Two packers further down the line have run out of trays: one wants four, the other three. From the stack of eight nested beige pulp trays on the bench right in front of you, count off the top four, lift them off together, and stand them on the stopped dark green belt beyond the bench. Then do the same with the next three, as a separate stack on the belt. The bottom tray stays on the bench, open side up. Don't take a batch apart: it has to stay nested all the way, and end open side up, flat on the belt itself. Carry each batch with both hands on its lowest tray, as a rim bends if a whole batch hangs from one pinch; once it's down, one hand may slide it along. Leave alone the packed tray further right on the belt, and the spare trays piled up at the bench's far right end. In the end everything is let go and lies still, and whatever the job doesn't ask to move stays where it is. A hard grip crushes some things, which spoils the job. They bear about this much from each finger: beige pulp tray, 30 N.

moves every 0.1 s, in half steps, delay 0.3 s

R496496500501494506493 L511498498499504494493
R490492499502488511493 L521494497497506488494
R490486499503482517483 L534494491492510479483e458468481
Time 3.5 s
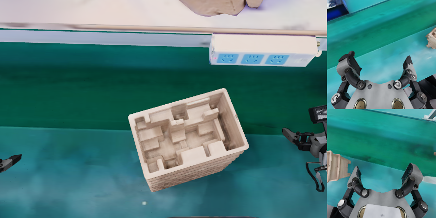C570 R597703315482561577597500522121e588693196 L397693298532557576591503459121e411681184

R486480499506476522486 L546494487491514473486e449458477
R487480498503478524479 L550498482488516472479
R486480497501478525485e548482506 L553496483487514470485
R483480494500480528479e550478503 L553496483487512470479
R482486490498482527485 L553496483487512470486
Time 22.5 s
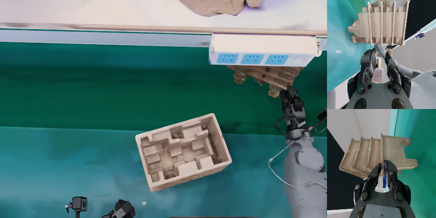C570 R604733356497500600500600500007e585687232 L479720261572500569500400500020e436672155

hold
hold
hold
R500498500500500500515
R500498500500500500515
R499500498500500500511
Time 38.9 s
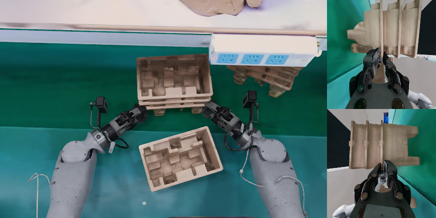C570 R533733341427499568499600501007e577688233 L486733336578500563500400499007e440686234

hold
hold
R497502499499500498514 L500502500500502500515
R497502499499500498514 L500502500500502500515
R498502497500498500510 L500500500500500500510
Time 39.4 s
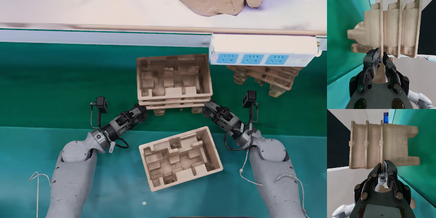C570 R533733341427499568499600501007e577688234 L486733337578500563500400499007e440685235

hold
hold
R499496503
hold
R503500498 L498500497
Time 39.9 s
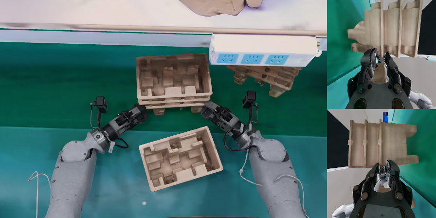C570 R533734341427500568500600500020e577688234 L486733337578500563500400499020e440685235

R506500494 L494500494
R515500486 L484500489
R523502479 L476498484
R534494475499500498507 L464490479500500500507
R542484473499500498507 L460480475500500500507
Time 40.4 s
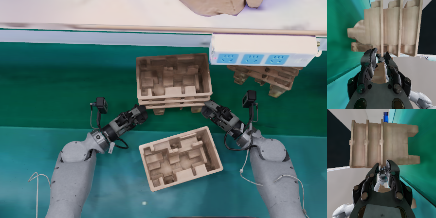C570 R534732341427499568499600501020e578689231 L485733335578500562500400499020e439686233

R553470471502500499516 L450468474501500502515
R555464472500500500513 L448460471501500502512
R553462475500502500516 L448458475503498501516
R548464476502500499510 L455462476502500499511
R534478482501500497509 L469474483500500500509
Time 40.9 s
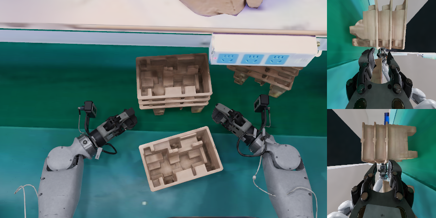C570 R544726335427499568499600500036e584691222 L475727330578500562500400500036e435689223

R524488490499500498505 L478482490501500502505
R510496494 L490492494
R505500497 L495498499
hold
hold
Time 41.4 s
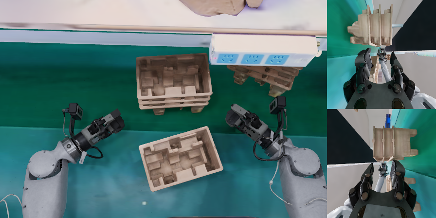C570 R551721332427499568500600501049e589691216 L468721326578499562500400499050e431690216

hold
hold
hold
hold
hold
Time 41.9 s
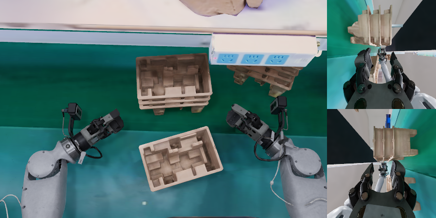C570 R551721331427499568500600500049e589691215 L468721326578500562500400499050e431690216

hold
hold
hold
hold
hold
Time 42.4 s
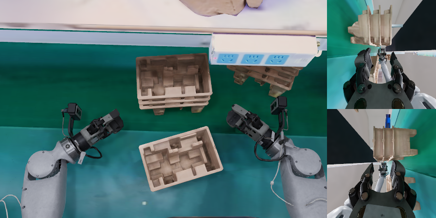C570 R551721331427499568500600500049e590691215 L468721326578500562500400499050e431690216

hold
hold
hold
hold
